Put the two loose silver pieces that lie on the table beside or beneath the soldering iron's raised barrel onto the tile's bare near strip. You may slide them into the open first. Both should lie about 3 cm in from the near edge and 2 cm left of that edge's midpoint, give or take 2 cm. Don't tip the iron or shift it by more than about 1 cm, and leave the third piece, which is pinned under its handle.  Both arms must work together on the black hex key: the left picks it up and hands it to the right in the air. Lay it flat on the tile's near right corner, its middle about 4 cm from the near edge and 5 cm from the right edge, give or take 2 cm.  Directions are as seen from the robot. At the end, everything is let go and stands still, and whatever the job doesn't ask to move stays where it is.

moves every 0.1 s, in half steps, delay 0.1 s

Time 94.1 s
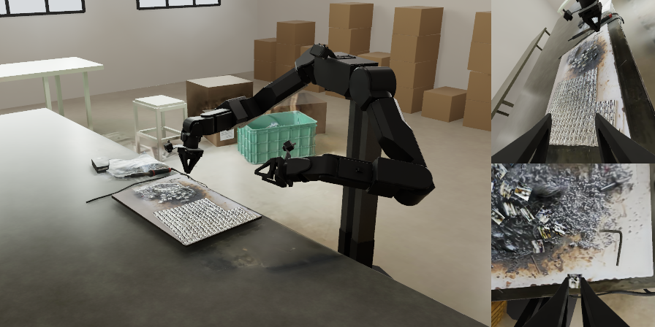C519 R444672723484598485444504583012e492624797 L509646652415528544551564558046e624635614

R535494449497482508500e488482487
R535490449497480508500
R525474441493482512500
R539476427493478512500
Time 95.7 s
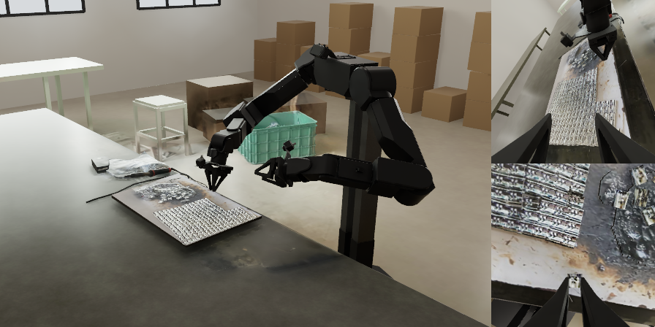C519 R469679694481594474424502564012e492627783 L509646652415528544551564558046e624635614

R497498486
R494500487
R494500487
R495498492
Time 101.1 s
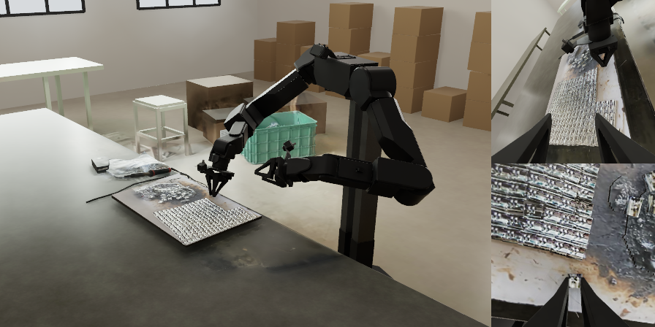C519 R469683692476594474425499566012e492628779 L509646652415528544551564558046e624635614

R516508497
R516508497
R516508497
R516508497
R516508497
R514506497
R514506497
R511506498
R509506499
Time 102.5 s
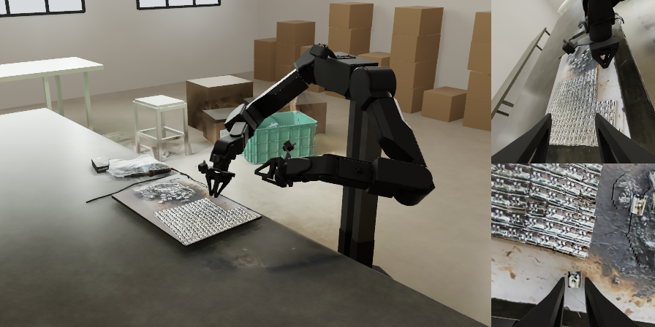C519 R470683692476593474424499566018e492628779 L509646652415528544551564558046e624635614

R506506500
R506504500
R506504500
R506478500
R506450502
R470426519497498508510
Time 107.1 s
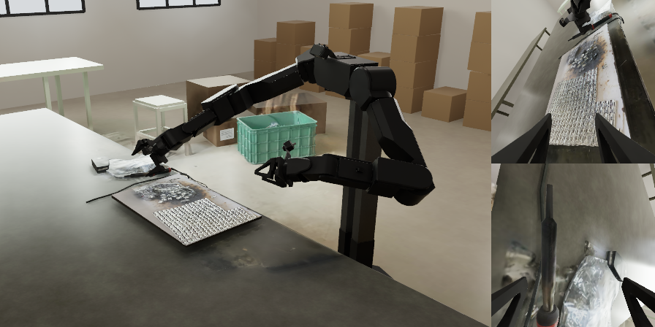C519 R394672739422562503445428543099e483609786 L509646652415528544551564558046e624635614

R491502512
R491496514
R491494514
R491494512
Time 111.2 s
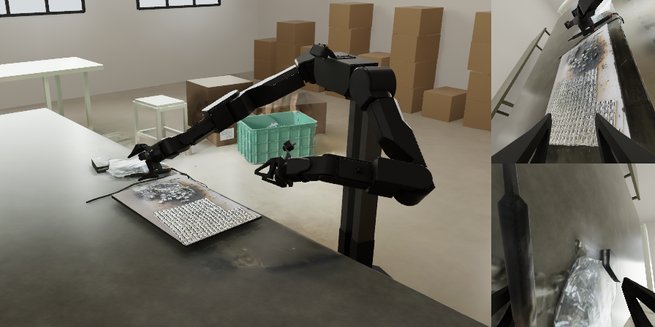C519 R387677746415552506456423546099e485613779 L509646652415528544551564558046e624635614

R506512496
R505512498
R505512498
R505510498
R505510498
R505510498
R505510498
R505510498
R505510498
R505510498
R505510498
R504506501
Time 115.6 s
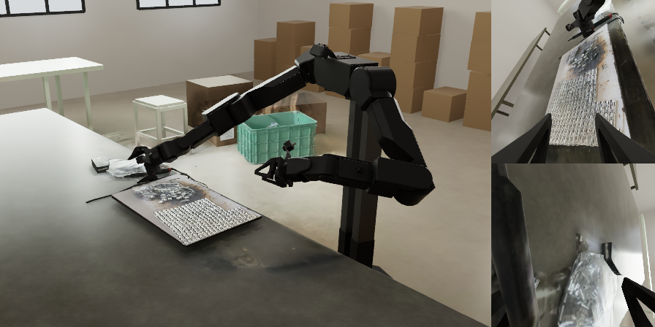C519 R386680748416552514460422547099e485614771 L509646652415528544551564558046e624635614

R497496503
R501496504500504506500
R503496503502506511500
R507504498502504507500
R513514494503500503500
R510512491
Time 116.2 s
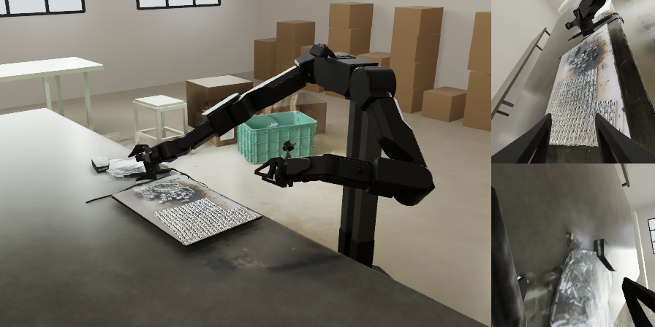C519 R386678750413547518467419549099e486615771 L509646652415528544551564558046e624635614

R506512494
R506510494
R507508492
R507510492
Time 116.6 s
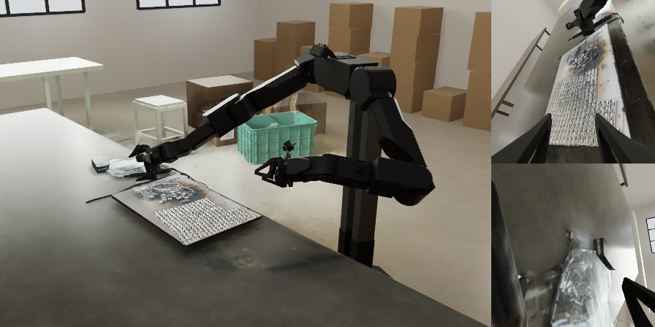C519 R386678750413546518467419549099e486615771 L509646652415528544551564558046e624635614

R506510494
R506510494
R507510492
R507510492
R507508492
R507510492
R505508493
R505504493
R503504491
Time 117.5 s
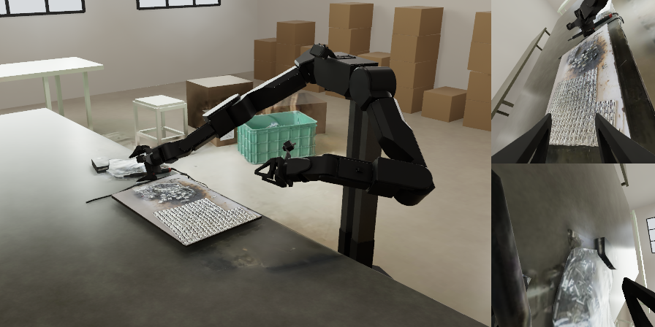C519 R386679750413547518467419549099e486616771 L509646652415528544551564558046e624635614

R503504492
R505504493
R503502492
R502504494
R504504495
R505504493
R503504492
R504504495
R505504493
R503504492
R504504495
R505504493
R504504495
R503506492501496498500
R503508492499496496500
R506508496
R506510496
R508514496
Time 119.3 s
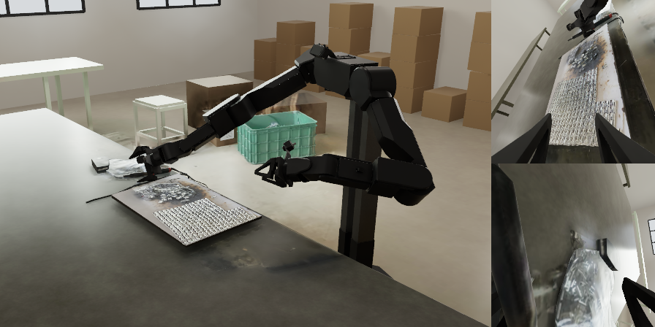C519 R386679749414548517465420548099e486616771 L509646652415528544551564558046e624635614

R511518500
R511518498
R511518500
R511518498
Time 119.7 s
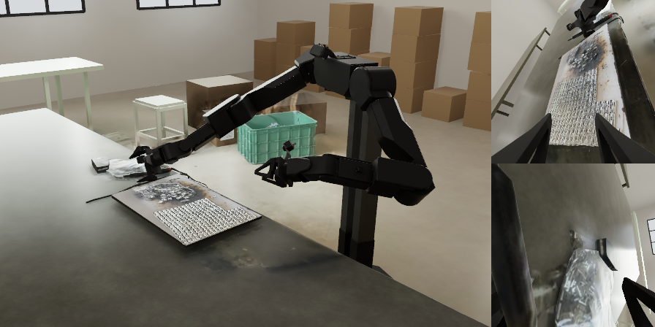C519 R387679749413547517466419549099e486616771 L509646652415528544551564558046e624635614

R510518497
R510518497
R511518498
R510518497
R509518499
R511518498
R511518498
R511518500
R511518500
R510518497
R510518497
R509516499
R510516497
R510516497
R511518500
R511518500
R509518499
R510518497
R509516499
R510516497
R509516499
R509516499
R513518498
R516518497
R516520491499496496500
R515520495498494495500
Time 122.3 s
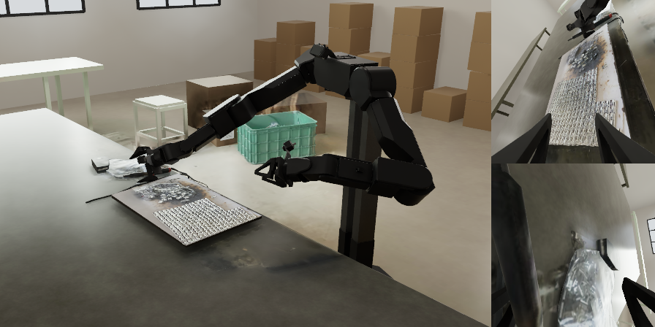C519 R387679748413547517466420549099e486616772 L509646652415528544551564558046e624635614

R514520497495492492500
R513522498493490491500
R513522498490490488500
R514524497488490485500
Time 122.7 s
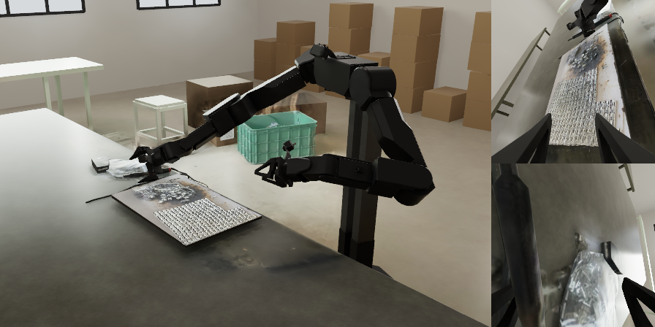C519 R388680748414551510461424551098e486615777 L509646652415528544551564558046e624635614

R517526493487490478500
R520526490489490473500
R523526489487490470500
R525528490486490469500
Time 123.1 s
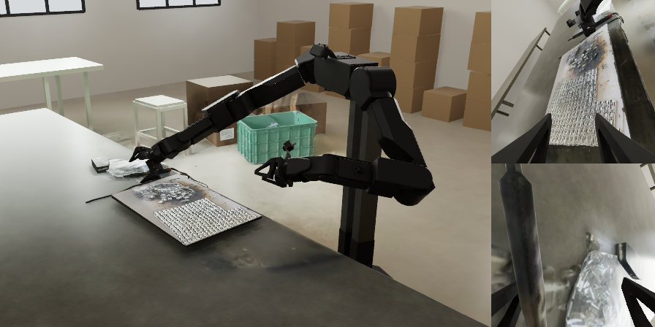C519 R389682747423564499446436555098e485613781 L509646652415528544551564558046e624635614

R527528497485490471500
R523526506485492476500
R519524518487496478500
R517524523489498479500
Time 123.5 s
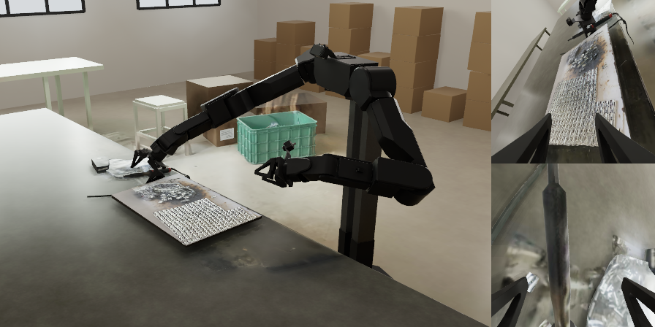C519 R393684744436575484432455557098e484611784 L509646652415528544551564558046e624635614

R513522524491498484500
R511520527494500487500
R518518532500502487500
R524520539506502489500
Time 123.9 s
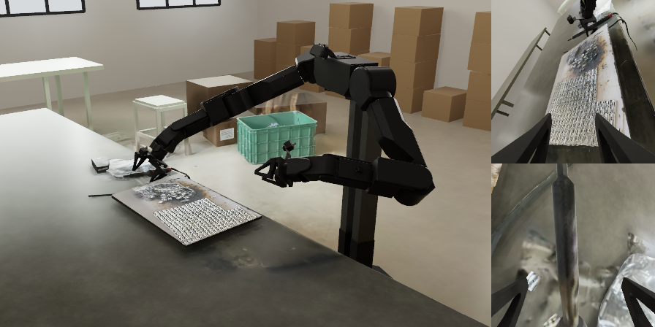C519 R396685744443579477427465559098e484610786 L509646652415528544551564558046e624635614

R533520539507500492500
R538520537505498491500
R540522529505496491500
R540520525505496491500
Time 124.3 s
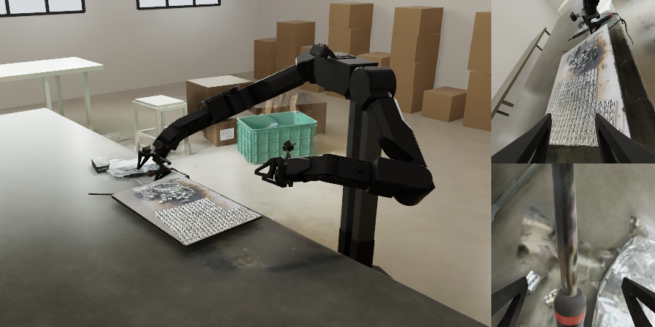C519 R400685750447582480426466557098e485611794 L509646652415528544551564558046e624635614

R542522524505498491500
R542522526505498491500
R542522524506496489500
R542522526506496489500
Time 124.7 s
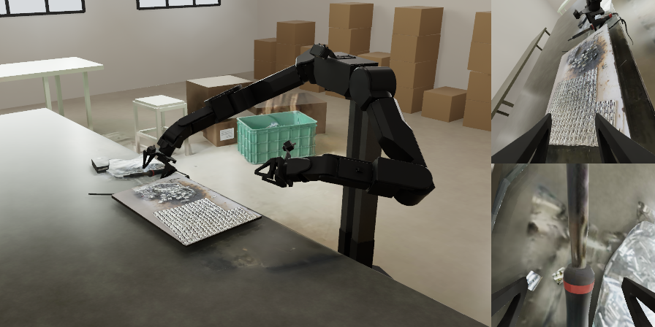C519 R405686753451585481423468556098e487611801 L509646652415528544551564558046e624635614

R523508519505498493500e511510523
R504494512e505504510
R499470502
R499448504
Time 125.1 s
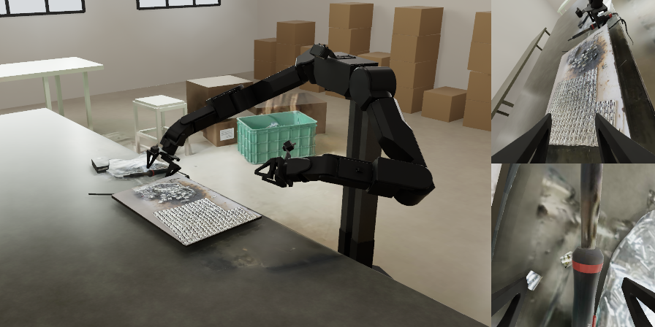C519 R409686756455588484421470554099e489611806 L509646652415528544551564558046e624635614

R505414493497500503500
R511394493497502503500
R508414484496510494495
R505446474495518485495
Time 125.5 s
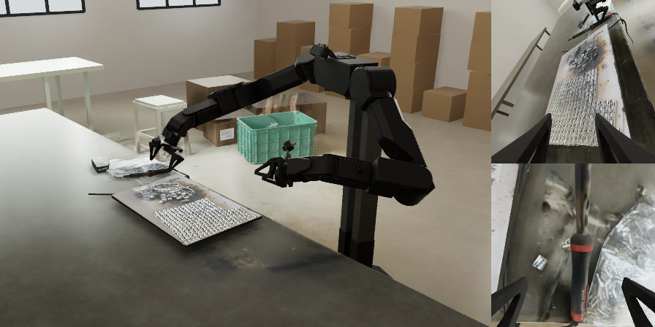C519 R413674757459590487423474558097e489610810 L509646652415528544551564558046e624635614

R504476472496524482495
R508488467497524480495
R505490474497526478495
R502488484497528478495
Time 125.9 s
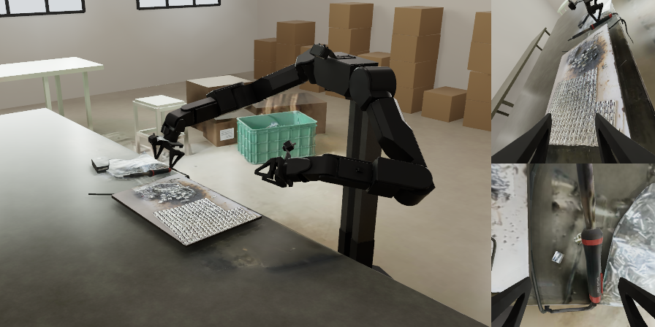C519 R417674753474596493431487571089e488610806 L509646652415528544551564558046e624635614

R499488485499528478495
R500492483499526478495
R498494482499524480495
R494494487498524482495
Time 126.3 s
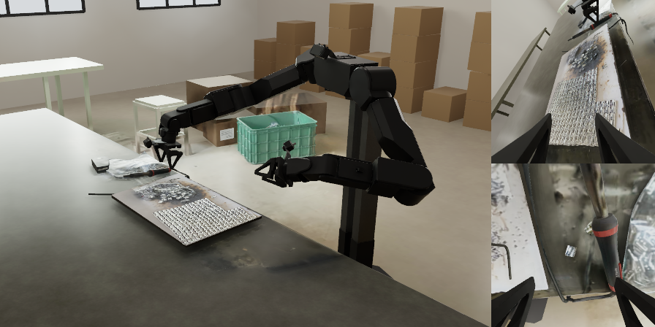C519 R420676751491600497444497582081e486611799 L509646652415528544551564558046e624635614

R490502492497516490495
R488508491498508499495
R491510495499504502495
R494504494500502500495
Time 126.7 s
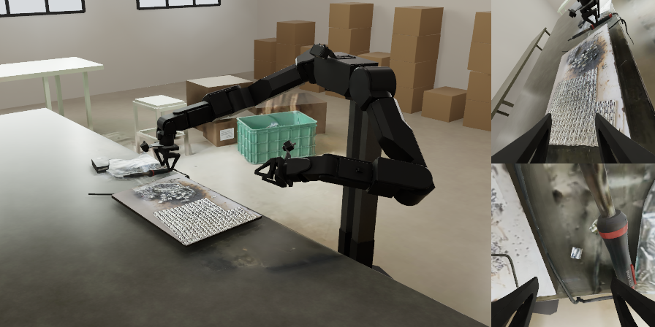C519 R419678750495600497449500586073e485611794 L509646652415528544551564558046e624635614

R493506495500502500495
R492508497499502502495
R492510497499500502495e492486487
R494510498500500500495e493484485
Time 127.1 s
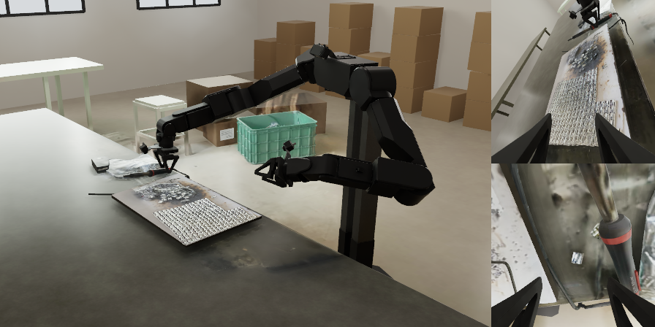C519 R419681748495600494450503587066e485611793 L509646652415528544551564558046e624635614

R490508509508500503495
R482496502502500505495
R487492495501500503495
R488490498503500503495
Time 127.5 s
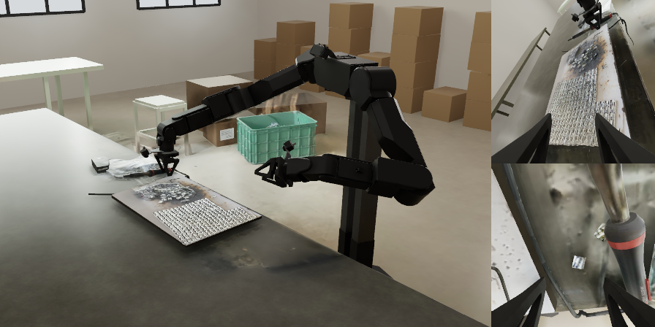C519 R419684749496600496450502586058e485611791 L509646652415528544551564558046e624635614

R490490498503500503495
R489490500503500503495
R491490501501500503495
R490492503501500503495
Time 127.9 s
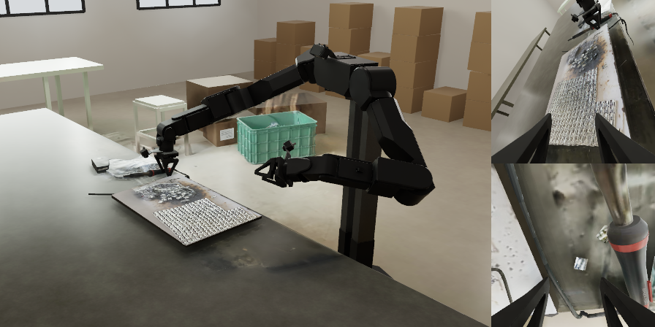C519 R419683749496600496449502586051e485611791 L509646652415528544551564558046e624635614

R490490503503502503495
R490490505503502503495
R491490501501500503495
R491490501501500503495
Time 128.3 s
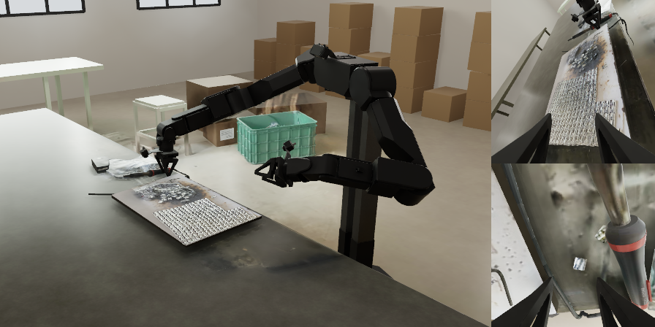C519 R419683749496600496450502587043e485611791 L509646652415528544551564558046e624635614

R491490501501500503495
R491490501501500503495
R490490503501500503495
R490490503501500503495
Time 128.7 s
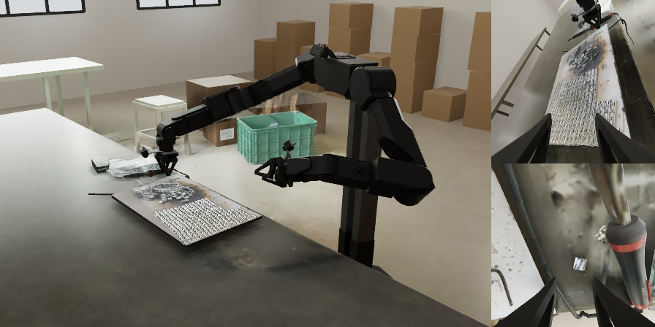C519 R419684749496600496450502587035e485611791 L509646652415528544551564558046e624635614

R490490503503500503495
R490490503503500503495
R491490501501500503495
R491490501501500503495
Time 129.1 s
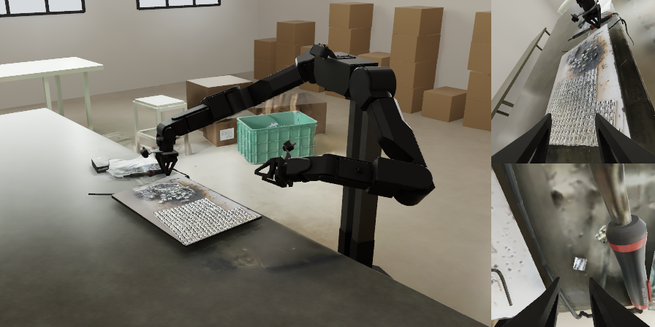C519 R419684749496600496450502587028e485611791 L509646652415528544551564558046e624635614

R490490503501500503495
R491490501
R490490503
R490490503
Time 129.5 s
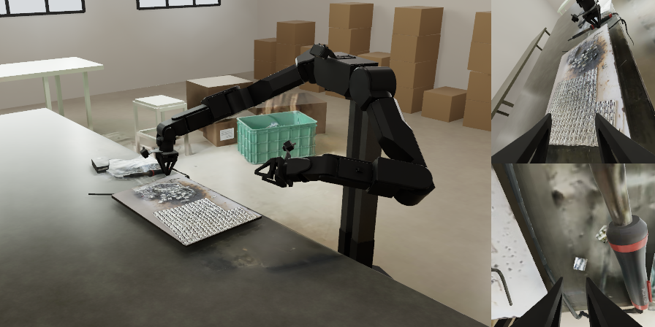C519 R419684749496600496450502586023e485610791 L509646652415528544551564558046e624635614

R490490503
R490490503
R490490503
R491490501
R494492500
R496496501
hold
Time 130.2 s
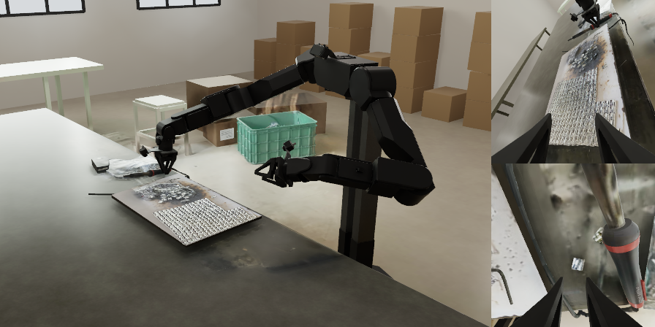C519 R418683749495600496450501586023e484610790 L509646652415528544551564558046e624635614

hold
hold
hold
R496504499500508500500
R496510501500514500500
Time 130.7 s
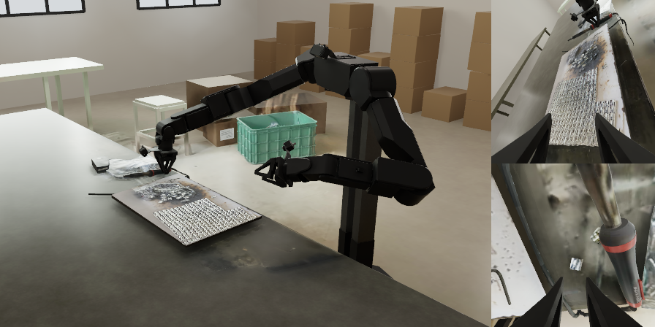C519 R418683750495600497452500587023e484610790 L509646652415528544551564558046e624635614

R497512497498512499500
R497512497498514499500
R496514499499518497500
R497516497496518499500
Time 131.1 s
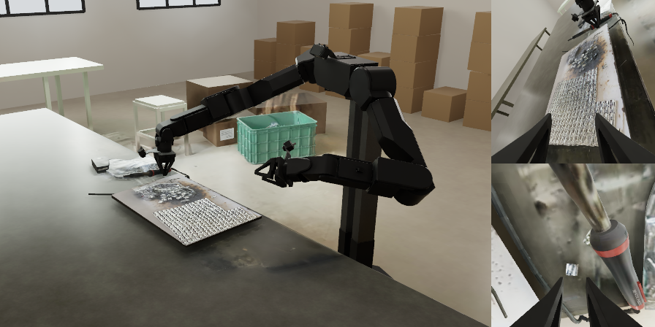C519 R417685750494600499460499592023e484610787 L509646652415528544551564558046e624635614

R496512494496516499500
R497512497494516498500
R497514497494520498500
R499508496496514499500
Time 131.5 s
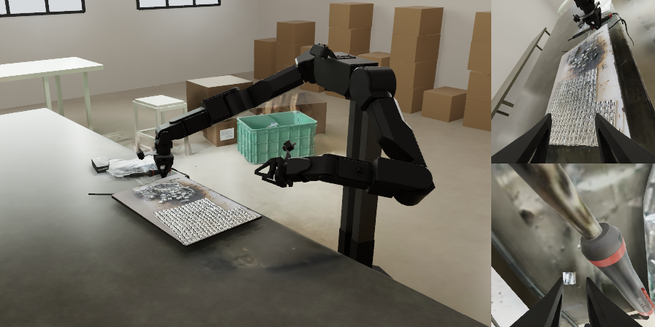C519 R415688751493600499471499596023e484611784 L509646652415528544551564558046e624635614

R502508494496506499500
R505508493
R508510496
R513514494
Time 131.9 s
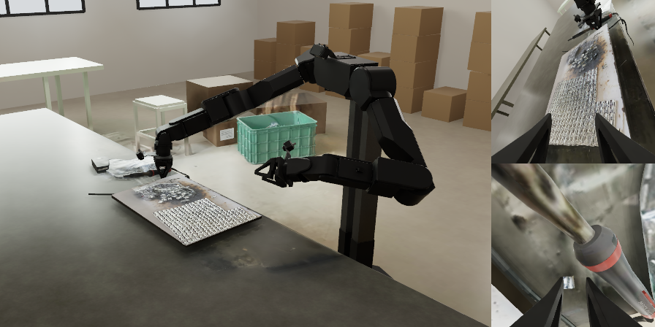C519 R415688751493600499474499596023e484611783 L509646652415528544551564558046e624635614

R515516495
R517520493
R518524496
R517522500
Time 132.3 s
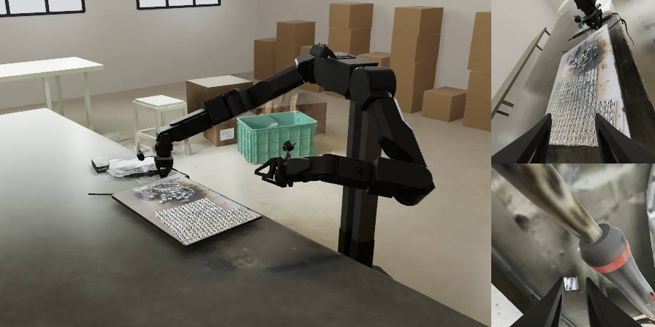C519 R416690750493600499474499596023e484612783 L509646652415528544551564558046e624635614

R519522500
R519520500
R518522504
R518524504
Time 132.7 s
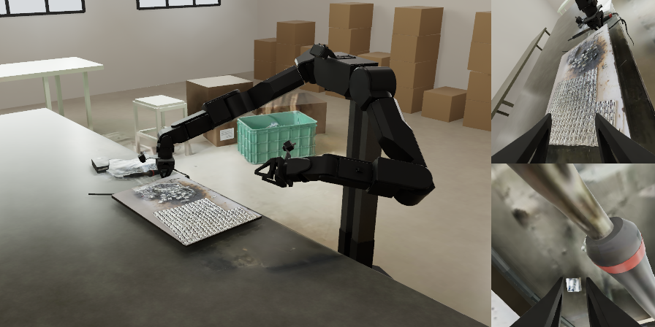C519 R417691750492600498473499596023e485613784 L509646652415528544551564558046e624635614

R521528506
R500500500500500500500
hold
hold
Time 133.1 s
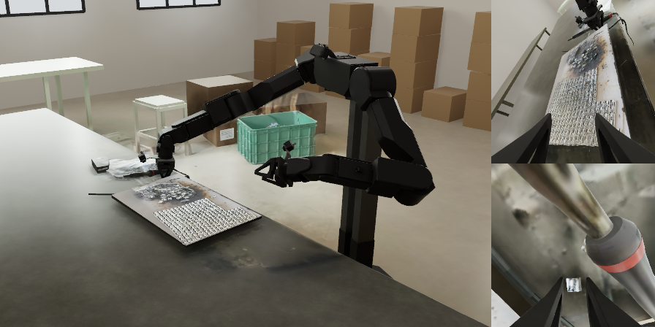C519 R417691750492600498474500596023e485614785 L509646652415528544551564558046e624635614

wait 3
R504506501
R508512503
R508510503
R506508500
R506510500
R506510500
R506508500
R506508500500500500495
R506508500500500500495
R508510501
